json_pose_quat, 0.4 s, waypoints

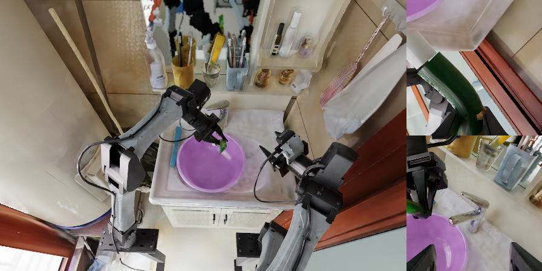R 228 -217 348, 80 55 -22, 59 -72 36, 59. L 291 -82 252, -24 -72 -65, 54 -65 52, 19. Camera -121 -35 873, 57 3 -82, 4 -100 -1
{"right": {"position": [0.228, -0.217, 0.348], "rotation": [0.070, -0.689, -0.366, -0.621], "gripper": 0.059}, "left": {"position": [0.291, -0.082, 0.252], "rotation": [0.353, 0.882, 0.220, -0.223], "gripper": 0.019}}

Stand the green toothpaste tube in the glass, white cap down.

{"right": {"position": [0.224, -0.200, 0.343], "rotation": [0.101, -0.607, -0.434, -0.657], "gripper": 0.060}, "left": {"position": [0.293, -0.128, 0.276], "rotation": [0.400, 0.826, 0.242, -0.314], "gripper": 0.014}}
